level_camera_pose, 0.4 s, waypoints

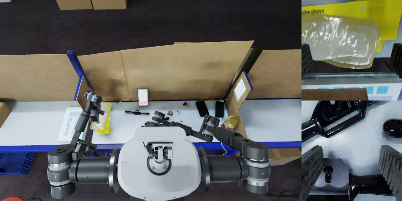R 36 1255 601, 10 91 41, 97 0 -23, 56. L -412 1166 641, -1 100 -2, 0 -2 -100, 80. Camera 1281, -1 83 56, 100 2 0
R509814400510591541597500477056 L397792410499600498500498400080

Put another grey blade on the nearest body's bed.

R509813400510591541597500477054
